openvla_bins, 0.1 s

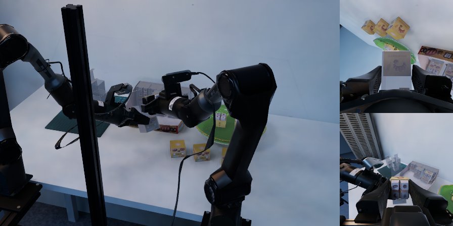R -50 -41 1202, -52 -17 83, 85 -21 49, 42. L -87 24 1256, 84 22 49, -51 5 86, 47. Camera 803, 0 -86 -52

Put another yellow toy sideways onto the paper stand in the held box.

128 126 128 128 128 128 81 128 128 128 128 128 128 94
